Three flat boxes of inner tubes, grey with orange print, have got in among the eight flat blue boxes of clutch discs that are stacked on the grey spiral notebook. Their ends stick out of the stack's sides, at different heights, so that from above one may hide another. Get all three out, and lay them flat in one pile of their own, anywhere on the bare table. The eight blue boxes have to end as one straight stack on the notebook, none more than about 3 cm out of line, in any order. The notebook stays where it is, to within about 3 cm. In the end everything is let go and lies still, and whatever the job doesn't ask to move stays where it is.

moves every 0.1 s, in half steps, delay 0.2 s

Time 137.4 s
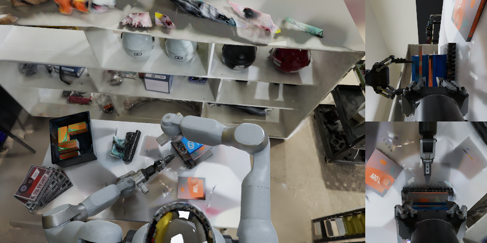C560 R502794379510599508440499580086e567682339 L497801374582501558501600497030e384746277

R511532507 L534494534
R505518505e504526500 L521494523
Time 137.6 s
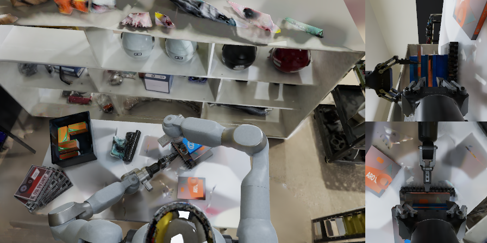C560 R504799380510599508440500580086e567685339 L502801378582500558502600497030e387749280

R504510502e504524500 L516494516
R498504500 L507494511502500500470
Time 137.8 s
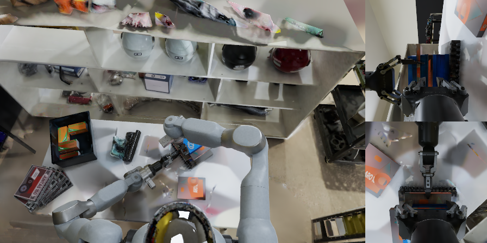C560 R505801381511599509440500580086e568687339 L505801380582500558501600498030e389751281

L503492508502500500470
L499492508502500500480
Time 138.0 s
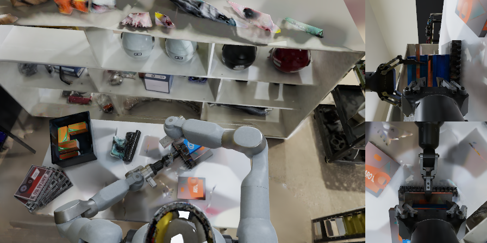C560 R505802381511599508440500580086e568689339 L506801381582500558501600497025e390751282

L499492506502500500494
L499492506502500500495
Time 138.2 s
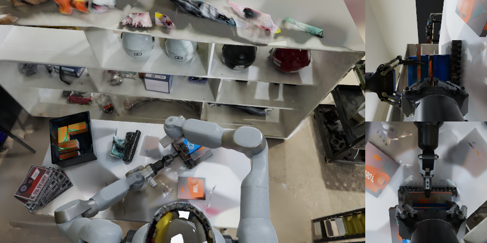C560 R505802381511599508440500580086e568689339 L507801381582500558501600497007e390751282

L499492508502500500495
L499492506502500500495
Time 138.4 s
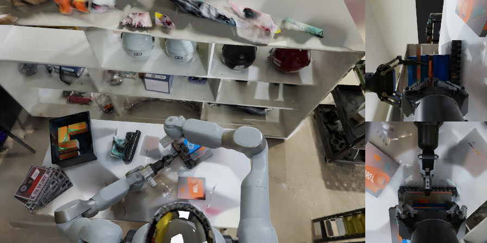C560 R505802381511599508440500580086e568689339 L507801381582501558501600497006e390751282

R502500500 L494492501
R504500502 L488492497
R507500505 L466492482
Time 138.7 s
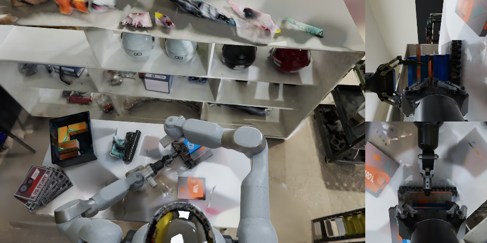C560 R505802381511599508440500580086e568689339 L506801381582501557501600498006e390751282

R513500508 L447494468
R515500508 L439494456
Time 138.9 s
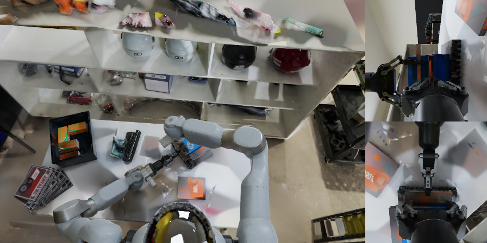C560 R504802381510599508440500580086e568689339 L505801380582501557500600498006e389750282

R519502510 L439494454
R519504510e508512499 L439494456e467474460
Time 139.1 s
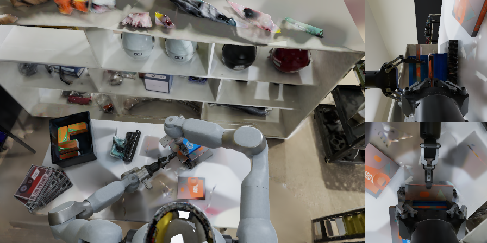C560 R504802381509599508439499580086e568689339 L500801377582501557500600498006e385747279

R519504510e508514499 L439496456e469474460
R517506508 L437496454
